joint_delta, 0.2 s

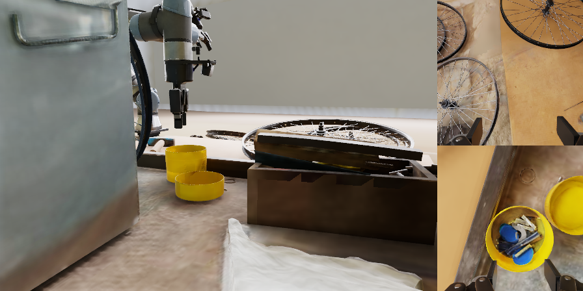R joints -95 -126 -69 -76 90 -31, 712 -413 156, -1 1 -100, 43 -90 -1, 60. L joints -45 -52 -110 -87 69 42, 371 268 450, 49 -1 -87, -4 -100 0, 88. Camera 1226 -1097 251, -49 85 -18, 87 50 -1

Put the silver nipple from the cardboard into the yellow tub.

R493531497475499493501
